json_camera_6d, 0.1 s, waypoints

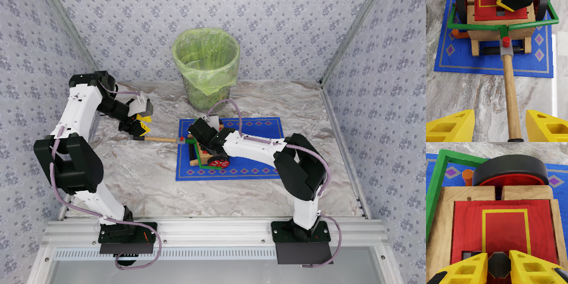R -6 -14 885, -5 -16 99, 99 -10 3, 17. L -234 -62 780, 63 35 69, 9 85 -51, 39. Camera 853, -1 -50 -87
{"right": {"position": [-0.006, -0.014, 0.885], "rotation": [-0.095, -0.982, -0.161, 0.994, -0.102, 0.034], "gripper": 0.017}, "left": {"position": [-0.234, -0.062, 0.780], "rotation": [0.771, -0.382, -0.509, 0.085, 0.855, -0.512], "gripper": 0.039}}

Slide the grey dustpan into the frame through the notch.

{"right": {"position": [-0.004, -0.016, 0.885], "rotation": [-0.110, -0.979, -0.171, 0.993, -0.115, 0.021], "gripper": 0.000}, "left": {"position": [-0.235, -0.062, 0.781], "rotation": [0.773, -0.381, -0.507, 0.088, 0.856, -0.509], "gripper": 0.040}}
